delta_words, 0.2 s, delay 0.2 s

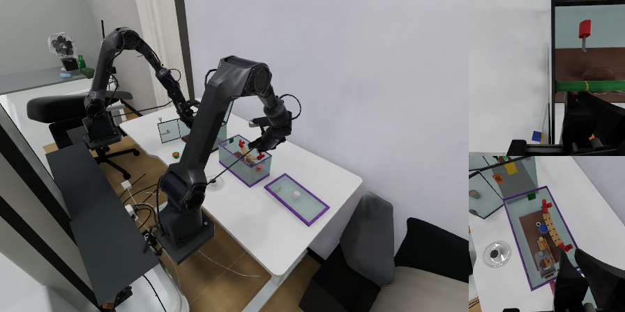R 111 513 708, -17 83 53, 95 -1 32, 21. L -221 573 986, 20 96 19, 69 0 -72, 16. Camera 653, 0 61 79, 100 0 0

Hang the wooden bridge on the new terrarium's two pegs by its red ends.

R right 0 tipaway 0 close 1 L left 2 up 63 near 11 tipaway 0 close 1
